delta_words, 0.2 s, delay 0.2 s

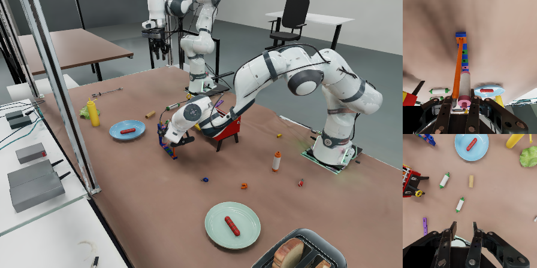R -247 464 1560, 1 100 0, -90 0 44, 36. L -175 695 1066, -40 68 62, -85 -2 -53, 27. Camera 806, 0 55 84, 100 0 0

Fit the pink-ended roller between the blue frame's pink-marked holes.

R right 0 close 1 L left 2 down 7 away 3 tipnear 1 cw 1 tipright 1 close 27
